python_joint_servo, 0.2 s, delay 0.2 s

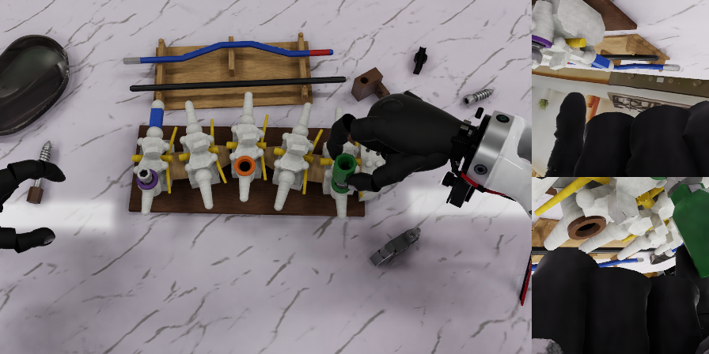R joints -60 -35 25 -90 -20 -30 -7, 384 -88 123, -38 75 -54, -90 -44 1, 24, tips -16 -124 208, -7 -154 200, -24 -125 103, -9 -127 94, 10 -120 89. L joints 124 -34 -90 -95 42 -30 27, 340 282 110, 1 -79 -61, 98 -12 18, 54, tips -23 125 203, -12 187 196, -15 136 94, 0 136 82, 16 127 79. Camera 151 -2 700, 35 2 -93, 0 -100 -2
right.servo_j([-1.043, -0.608, 0.443, -1.563, -0.342, -0.515, -0.119])
right.gripper.move(0.024)
right.move_thumb(-0.016, -0.124, 0.208)
right.move_index(-0.007, -0.154, 0.200)
right.move_middle(-0.024, -0.125, 0.103)
right.move_ring(-0.009, -0.127, 0.094)
right.move_little(0.010, -0.120, 0.089)
left.servo_j([2.166, -0.595, -1.563, -1.651, 0.733, -0.525, 0.472])
left.gripper.move(0.054)
left.move_thumb(-0.023, 0.125, 0.203)
left.move_index(-0.012, 0.187, 0.196)
left.move_middle(-0.015, 0.136, 0.094)
left.move_ring(0.000, 0.136, 0.082)
left.move_little(0.016, 0.127, 0.079)

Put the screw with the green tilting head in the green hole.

right.servo_j([-1.044, -0.600, 0.443, -1.576, -0.336, -0.504, -0.106])
right.gripper.move(0.008)
right.move_thumb(-0.015, -0.125, 0.207)
left.gripper.move(0.056)
